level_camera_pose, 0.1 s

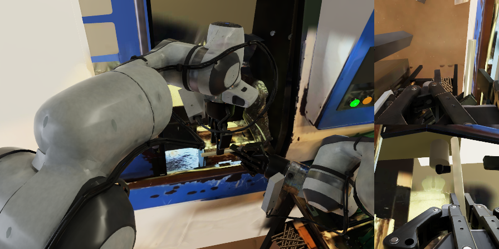R 147 656 536, -81 9 58, -3 -99 11, 12. L 87 601 507, 0 98 -18, -21 18 96, 50. Camera 966, 0 71 70, 100 0 0
R537664384419509558497401511012 L522650377500598482479518596050

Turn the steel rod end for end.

R536662379417506556498400508000 L525657378504598480481520596049
